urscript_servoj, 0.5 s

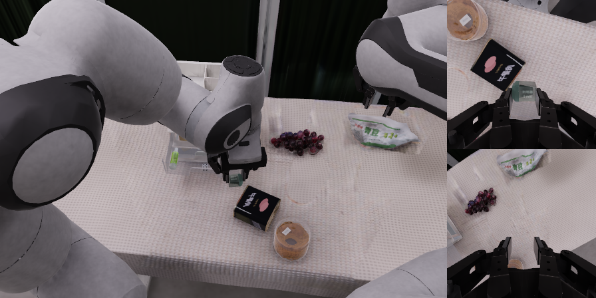R joints 31 -39 -24 -145 -24 114 5, 395 -252 357, 15 -9 -99, -50 -87 0, 32. L joints -29 -10 -5 -155 0 144 88, 335 28 153, 0 1 -100, -23 97 1, 31. Camera -197 3 910, 62 6 -78, 10 -99 0
servoj([0.5449, -0.6874, -0.4229, -2.5364, -0.4198, 1.9972, 0.0868]) # right
rq_move(159) # right
servoj([-0.5094, -0.1749, -0.0786, -2.7008, -0.0085, 2.5206, 1.5361]) # left
rq_move(161) # left

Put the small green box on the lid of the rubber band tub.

servoj([-0.5992, -0.1517, -0.1727, -2.6772, -0.0387, 2.5210, 1.4758]) # left
rq_move(255) # left
